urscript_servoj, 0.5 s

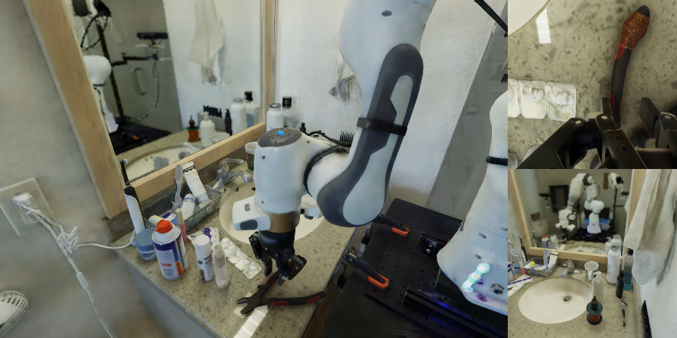R joints 24 20 12 -147 -19 166 -39, 339 281 32, 1 -1 -100, -100 -2 -1, 34. Camera 115 596 524, 59 -65 -48, -75 -66 -2
servoj([0.4267, 0.3534, 0.2040, -2.5572, -0.3365, 2.8935, -0.6723])
rq_move(156)

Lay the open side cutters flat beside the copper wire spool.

servoj([0.4320, 0.4116, 0.1906, -2.5172, -0.3507, 2.9085, -0.6780])
rq_move(255)
